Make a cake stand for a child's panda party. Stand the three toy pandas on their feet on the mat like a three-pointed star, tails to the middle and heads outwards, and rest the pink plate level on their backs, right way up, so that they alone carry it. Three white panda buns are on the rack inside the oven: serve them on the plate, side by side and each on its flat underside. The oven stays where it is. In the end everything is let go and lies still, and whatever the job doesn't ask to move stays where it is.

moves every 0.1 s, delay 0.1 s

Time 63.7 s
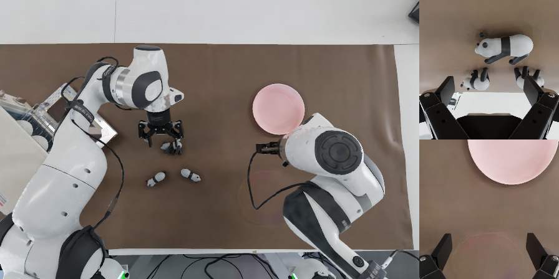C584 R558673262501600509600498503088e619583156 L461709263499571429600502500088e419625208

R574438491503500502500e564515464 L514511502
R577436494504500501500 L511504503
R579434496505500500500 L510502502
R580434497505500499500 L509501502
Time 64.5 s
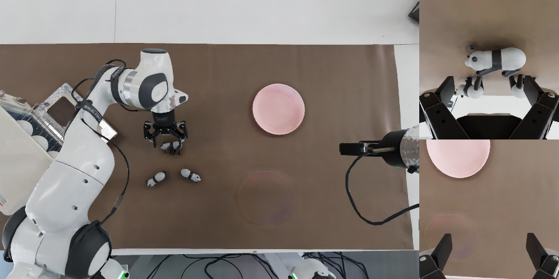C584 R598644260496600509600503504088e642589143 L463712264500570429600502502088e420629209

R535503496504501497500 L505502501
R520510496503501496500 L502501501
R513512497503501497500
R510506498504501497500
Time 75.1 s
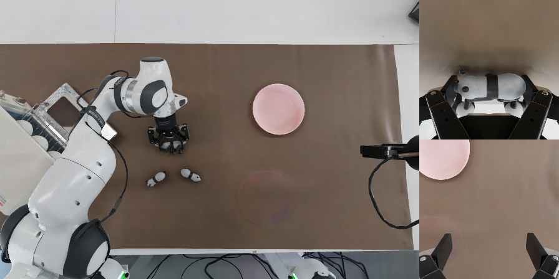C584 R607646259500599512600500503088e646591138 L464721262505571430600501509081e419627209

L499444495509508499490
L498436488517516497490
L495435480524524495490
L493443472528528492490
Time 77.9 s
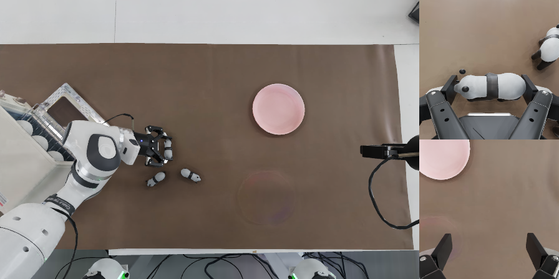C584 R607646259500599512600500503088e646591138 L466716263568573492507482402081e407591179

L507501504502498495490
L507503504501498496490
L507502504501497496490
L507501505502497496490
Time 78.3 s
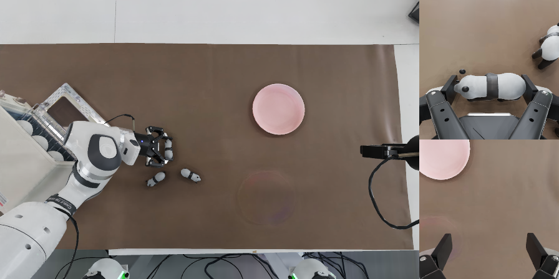C584 R607646259500599512600500503088e646591138 L466718263569572491507482402081e407592180

L507499506502497496490
L506497507502497496490
L506496507502497496490
L506496507502497496490
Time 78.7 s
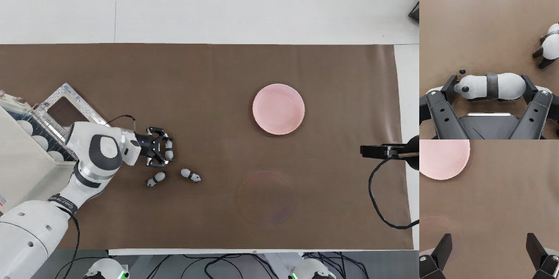C584 R607646259500599512600500503088e646591138 L467718263569572491507482402081e407592180

L506496507502497496490
L506496507502497497490
L504497506502498497490
L502498505
L500499503
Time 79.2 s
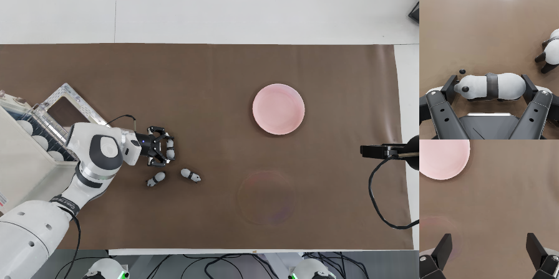C584 R607646259500599512600500503088e646591138 L468718264571570494508483402081e407592181

hold
hold
hold
hold
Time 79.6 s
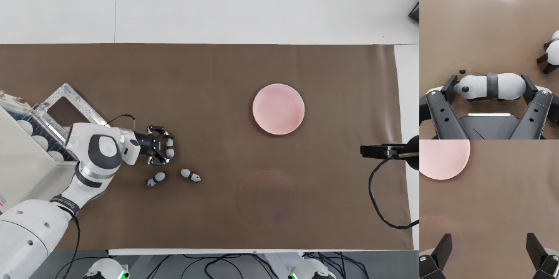C584 R607646259500599512600500503088e646591138 L468718264572570494508484402081e407592181

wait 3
R499506504500499502500 L500500500500500501514
R498511508499499504500 L500500500500500501508
R494527520498499510488 L499498500500500501508
R490540532498498515488 L497496499
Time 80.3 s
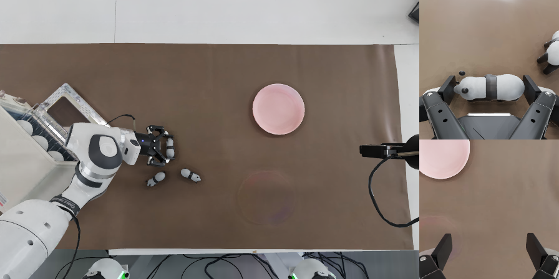C584 R607649260497599511600503503088e647592141 L468718265572570495508484402088e407592181

R488553543497498519477 L492491499
R488559548496498520489 L486486499
R488560552496498520478e499511556 L474469498499499502500
R488558554496498519489e502518560 L463451495499498503500
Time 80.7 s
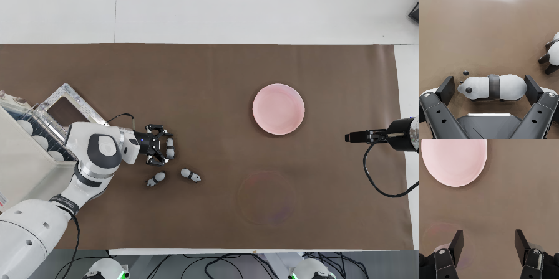C584 R603668272474597505597525506065e650596153 L466716266572570496509485402088e406591179

R489555555497498519478 L454434489498494507500
R490553556497499519489 L449423483498490510500
R489551556497499521476 L446420475497486514500
R487551556497499524486 L445421468497482517500
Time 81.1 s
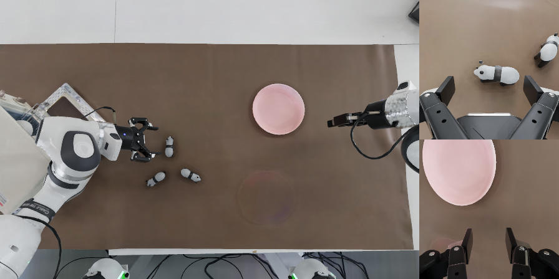C584 R600687285460592497591540507043e652605171 L454698270566575502518487403088e402585167

R488546553498500523487 L444424466496480520500
R490542550499501520500 L443428468495478521500
R494530544501501515500 L442431470495477521500
R499519538502502509500 L442434472494477520500
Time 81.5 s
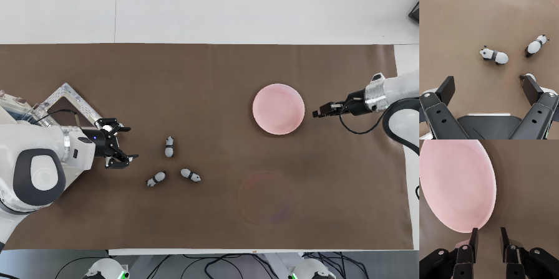C584 R594705296445583492583556506029e655620186 L439674265549586511539490409088e399580145

R504506531503502505500 L442436473492477520500
R509497525504502501500 L443435476491476520500
R512490520504502500500 L443433480490476520500
R514487516504502499500 L443432482489476520500
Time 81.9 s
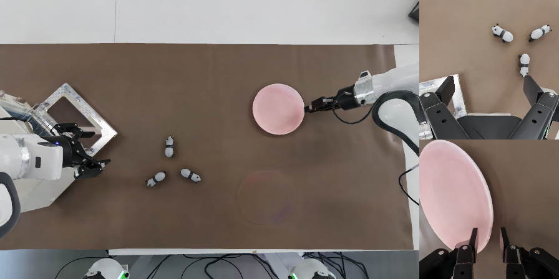C584 R592710301441580491580560505029e655628192 L423654260530594514559493420088e399579132

R515487514504502499500 L444439484489477518500
R514488513504502499500 L445445486489478517500
R514489512504502499500 L450467488491483513500
R513489512504501499500 L455486490493488509500
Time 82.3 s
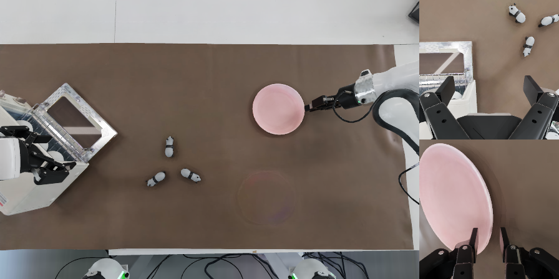C584 R592710302441580492580560505029e655628192 L409636256514599510574496432088e400579129

R512490510504501499500 L465502494495492506500
R508492507 L472509495496494505500
R503494502 L480508495497495504500
R501497499 L484505494497496504500
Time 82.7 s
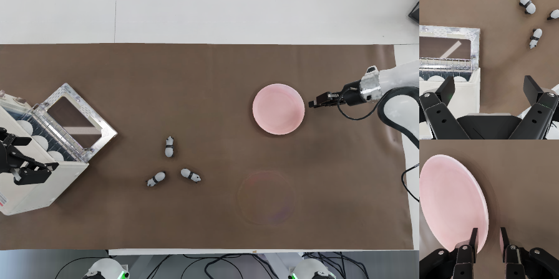C584 R596707305442581495581558506029e655628192 L404637256511599508576496436088e400579130

R499500498 L486502493498497504500
R499501498 L487501493498497504500
R498502498 L487501493498497504500
R498502498 L487501493498497504500
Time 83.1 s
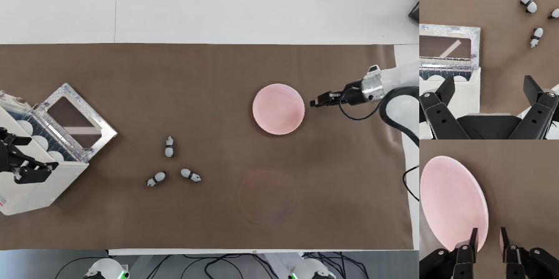C584 R596707305442581495581558506029e655628192 L403637256510599507576497436088e400579131

R498501498 L490501493498497503500
R498501498 L494500495499497501500
R499500498 L498499496
L500499497
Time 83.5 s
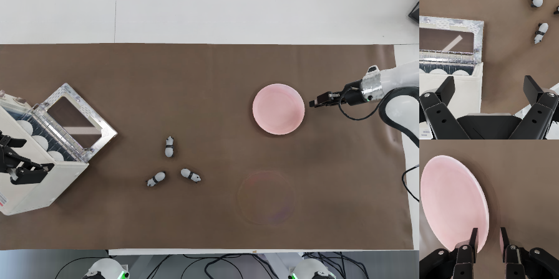C584 R595707304441581495581559506029e655629192 L400638255508599506578497438088e400579131

L501499497
L502499498
L502499498
L502499498
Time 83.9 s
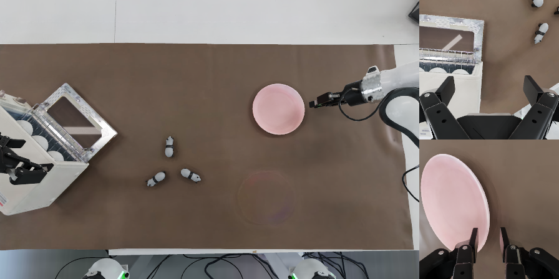C584 R595707304441581495580559506029e656629191 L400637255508599506579497438088e400579131

hold
hold
hold
L500502499
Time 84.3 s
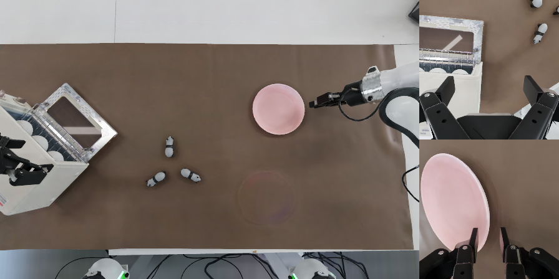C584 R595707304441581495580559506029e656629191 L400637254508599506578497438088e400579130

L500502500
hold
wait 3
R498503500
R496505500
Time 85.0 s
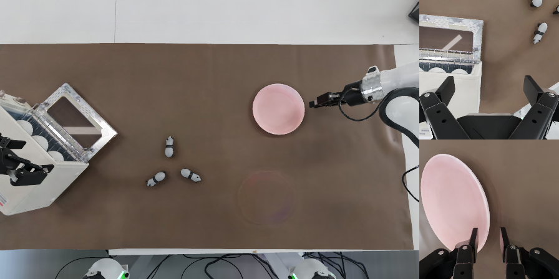C584 R595707304441581495580559507029e656629191 L400637254508599506578497438088e400579130

R491512499
R487518499
R485522499
R484524500
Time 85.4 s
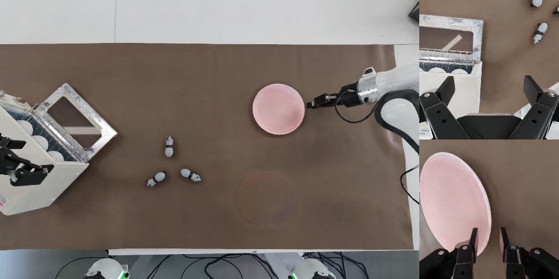C584 R593710303442581495581559507029e655629192 L400637254508599506578497438088e400579130

R486522501
R487520502
R491516503
R494513503
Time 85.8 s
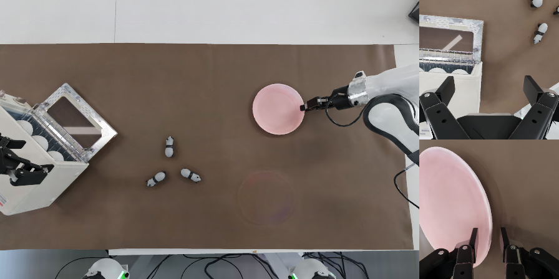C584 R589715302442581495581558508029e655630193 L400637254508599506579498438088e400579130

R496509504
R498507504
R498506504
R498506504
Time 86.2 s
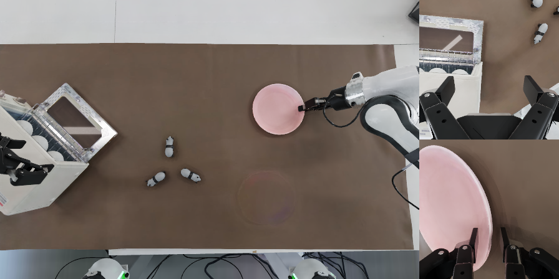C584 R588716302442581495581558507029e655630193 L400637254508599506579498438088e400579130

R498506504
R498505504
R499504504
R500502504
R501500504
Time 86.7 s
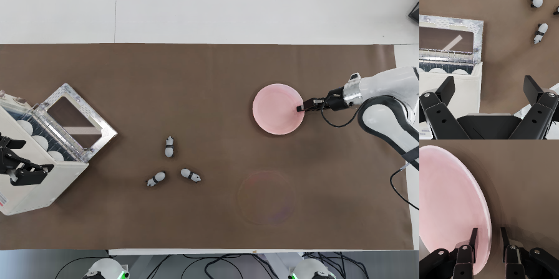C584 R587717302442581495581559506029e655631193 L400637254508599506579498438088e400579130

R502498504
R502499502
R501499501
hold
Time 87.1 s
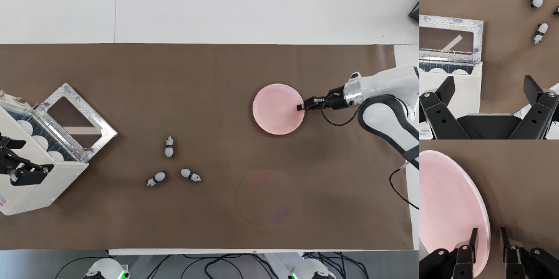C584 R588717304441581496581559506029e655632194 L400637254508599506579498438088e400579130

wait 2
R500500498
R501500498
hold
R501499499499500500470
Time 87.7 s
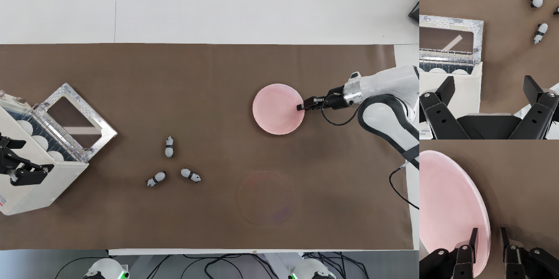C584 R588717304441581495581559506029e655632194 L400637254508599506579498438088e400579130

R500499499500500500470
R500500500500500500472
R499500500500500500489
R500500500500500500495
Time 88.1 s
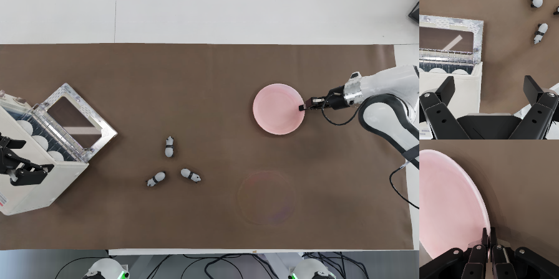C584 R588717303442581495581559506005e655632194 L400637254508599506579498438088e400579130

R500500500500500500495
R500500500500500500495
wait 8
R500492500
R500484500
R492464496
R484445491
R462446476
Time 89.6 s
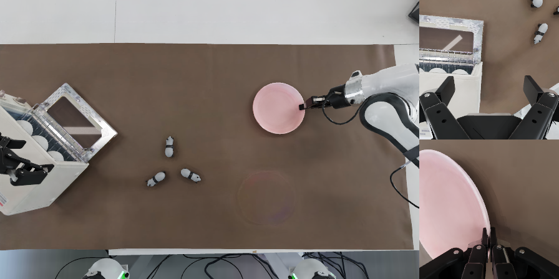C584 R586712304440580495580560506005e654630194 L400637254508599506579498438088e400579130

R445455462
R430472448
R422484440
R420491437
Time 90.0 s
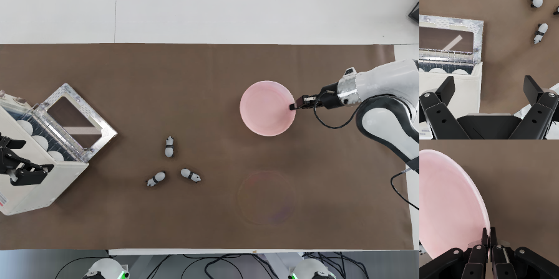C584 R566699297440580495580560508005e652624192 L400637254508599506579498438088e400579130

R422493437
R425494438499502498495
R426495440499502498495
R426496442499502497495
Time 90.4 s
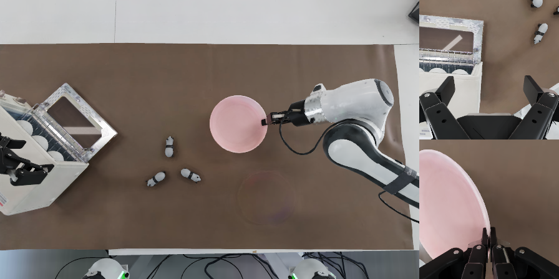C584 R541695282439579495579561508005e647617191 L400637254508599506579498438088e400579130

R425497443499503497495
R425498444499503497495
R426499445499503497495
R428500446499503496495
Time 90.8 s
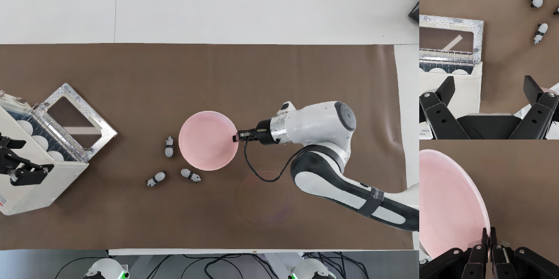C584 R515692267439579494578562508005e638611192 L400637254508599506579498438088e400579130

R429500448499503496495
R436506453500503496495
R444511459500503496495
R467523473500503496495
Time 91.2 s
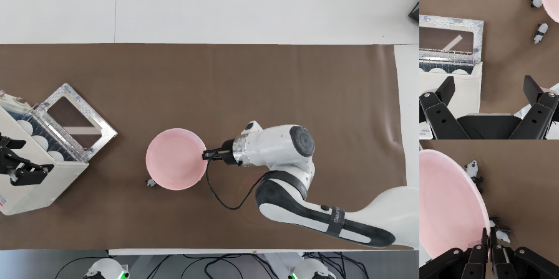C584 R490689252439579493578561508005e626607195 L400637254508599506579498438088e400579130

R486531485501504496495
R502532496501504497495
R510529500500504498495
R512522500500504498495
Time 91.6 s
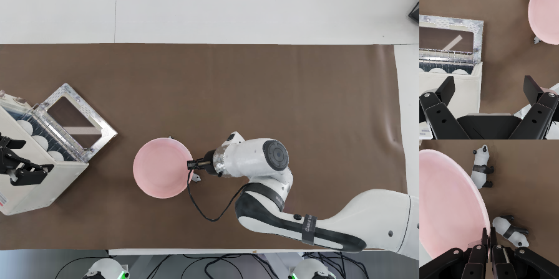C584 R485695249441580493580560508005e618606197 L400637254508599506579498438088e400579130

R510517499501503499495
R508512498
R507510497
R507509496
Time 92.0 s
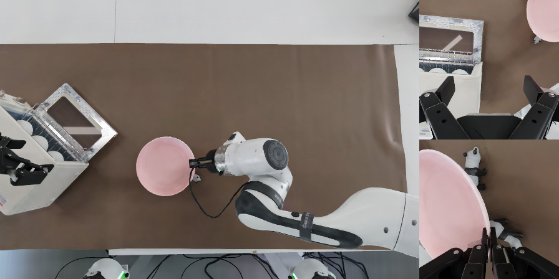C584 R485697249441580494580560507005e618606197 L400637254508599506579498438088e400579130

R507509497
R507509497
R507508497
R507505498
